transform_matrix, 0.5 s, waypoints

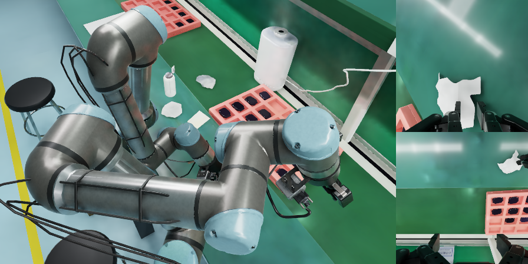R 370 -326 417, 48 -2 -88, 2 100 -2, 87. L 322 -64 27, 36 -41 -84, -55 63 -54, 28. Camera -53 -460 1011, 32 54 -78, 86 -51 0
right matrix: -0.878 0.022 0.479 0.370 0.012 1.000 -0.025 -0.326 -0.479 -0.016 -0.878 0.417; gripper: 0.087
left matrix: -0.751 -0.554 0.359 0.322 -0.660 0.630 -0.409 -0.064 0.000 -0.545 -0.839 0.027; gripper: 0.028

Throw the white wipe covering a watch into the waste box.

left matrix: -0.751 -0.556 0.357 0.323 -0.660 0.627 -0.413 -0.065 0.006 -0.546 -0.838 0.026; gripper: 0.000
